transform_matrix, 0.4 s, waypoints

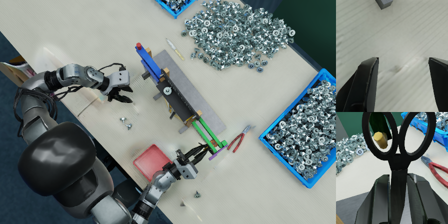R 304 -197 99, 99 -13 0, -12 -93 -35, 11. L 250 115 65, 35 -62 -70, -64 -71 31, 37. Camera 201 -133 1013, 11 12 -99, 72 -69 0
right matrix: -0.044 -0.123 0.991 0.304 -0.345 -0.929 -0.130 -0.197 0.938 -0.348 -0.002 0.099; gripper: 0.011
left matrix: 0.687 -0.637 0.350 0.250 -0.338 -0.706 -0.623 0.115 0.644 0.310 -0.700 0.065; gripper: 0.037

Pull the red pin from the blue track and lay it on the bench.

right matrix: -0.044 -0.122 0.992 0.304 -0.345 -0.929 -0.130 -0.197 0.937 -0.348 -0.001 0.099; gripper: 0.000
left matrix: 0.302 -0.771 0.561 0.323 -0.184 -0.624 -0.759 0.193 0.935 0.126 -0.330 0.162; gripper: 0.038
